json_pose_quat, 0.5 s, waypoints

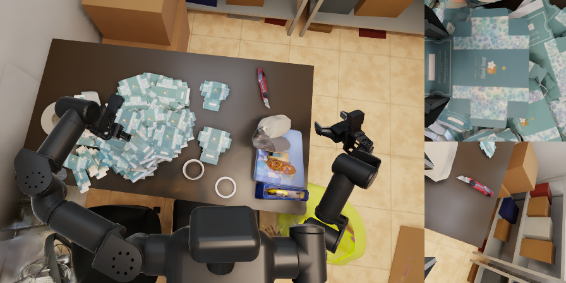R 466 -427 198, 75 32 -57, 39 -92 0, 107. L 389 426 117, -7 2 -100, -24 -97 0, 80. Camera 156 21 1220, 19 1 -98, 1 -100 0
{"right": {"position": [0.466, -0.427, 0.198], "rotation": [0.094, -0.869, -0.175, -0.453], "gripper": 0.107}, "left": {"position": [0.389, 0.426, 0.117], "rotation": [0.003, -0.992, 0.123, 0.037], "gripper": 0.080}}

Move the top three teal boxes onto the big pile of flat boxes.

{"left": {"position": [0.391, 0.437, 0.111], "rotation": [0.003, -0.992, 0.122, 0.036], "gripper": 0.070}}
